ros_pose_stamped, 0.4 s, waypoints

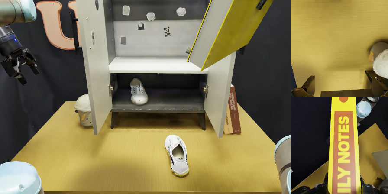R 147 -206 606, -2 46 -89, 59 72 36, 40. L 389 496 348, 9 -34 -94, 99 -1 10, 87. Camera -361 7 591, 92 5 -40, 4 -100 -2
right_pose: {position: {x: 0.1474, y: -0.2060, z: 0.6055}, orientation: {x: -0.296, y: -0.925, z: -0.223, w: 0.084}}
right_gripper: {position: 0.0396}
left_pose: {position: {x: 0.3891, y: 0.4959, z: 0.3480}, orientation: {x: 0.707, y: 0.684, z: -0.085, w: 0.156}}
left_gripper: {position: 0.0869}

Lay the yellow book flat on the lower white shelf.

right_pose: {position: {x: 0.2489, y: -0.1142, z: 0.5666}, orientation: {x: -0.385, y: -0.875, z: -0.294, w: -0.009}}
right_gripper: {position: 0.0004}
left_pose: {position: {x: 0.3892, y: 0.4959, z: 0.3481}, orientation: {x: 0.708, y: 0.684, z: -0.084, w: 0.156}}
left_gripper: {position: 0.0875}
